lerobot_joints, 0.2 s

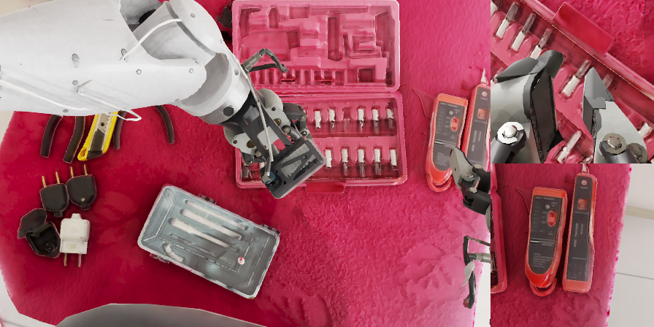R joints -90 -80 92 -127 -77 -4 64, 450 -230 163, 80 15 -59, 18 -98 0, 121. L joints 1 -64 27 -77 74 -31 24, 396 -5 75, -14 -69 -71, -75 54 -38, 11. Camera 197 8 956, 19 6 -98, 29 -96 0
{"right_j1.pos": -90.1, "right_j2.pos": -79.8, "right_j3.pos": 91.6, "right_j4.pos": -127.4, "right_j5.pos": -76.9, "right_j6.pos": -4.1, "right_j7.pos": 63.9, "right_grip.pos": 100, "left_j1.pos": 0.6, "left_j2.pos": -63.8, "left_j3.pos": 27.0, "left_j4.pos": -76.8, "left_j5.pos": 73.7, "left_j6.pos": -31.4, "left_j7.pos": 23.7, "left_grip.pos": 9}

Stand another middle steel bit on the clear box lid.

{"right_j1.pos": -90.1, "right_j2.pos": -79.8, "right_j3.pos": 91.6, "right_j4.pos": -127.4, "right_j5.pos": -76.9, "right_j6.pos": -4.1, "right_j7.pos": 63.9, "right_grip.pos": 100, "left_j1.pos": -1.2, "left_j2.pos": -71.2, "left_j3.pos": 28.1, "left_j4.pos": -70.6, "left_j5.pos": 77.9, "left_j6.pos": -32.9, "left_j7.pos": 21.5, "left_grip.pos": 9}
